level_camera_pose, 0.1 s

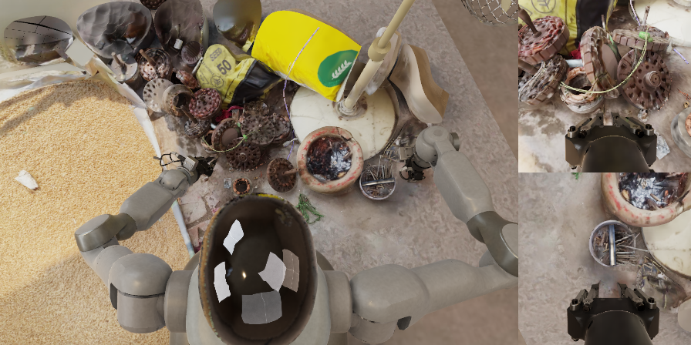R 506 1328 414, 10 99 1, -4 0 100, 34. L -177 1521 543, 37 74 56, 83 0 -55, 13. Camera 1552, 0 95 31, 100 0 0
R626832354510599501496500600034 L456880386537574556583500445013

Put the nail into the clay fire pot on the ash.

R627832354510599501496500600035 L456885389536575556584500445012
